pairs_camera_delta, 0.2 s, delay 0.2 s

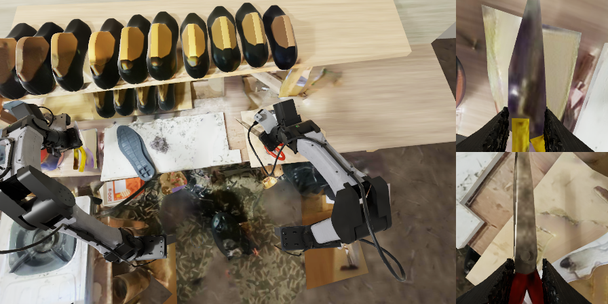R 134 -57 850, -32 -1 95, 71 -67 24, 27. L -574 -30 860, -9 11 99, 95 -29 12, 31. Camera 878, 0 -30 -96

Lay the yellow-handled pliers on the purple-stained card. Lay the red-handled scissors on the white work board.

R: position x=-56 y=-17 z=-12 rotation rx=+3.2 ry=-1.4 rz=-0.5 grip=-27 | L: position x=-6 y=+1 z=+31 rotation rx=+2.3 ry=+1.2 rz=+1.3 grip=-31
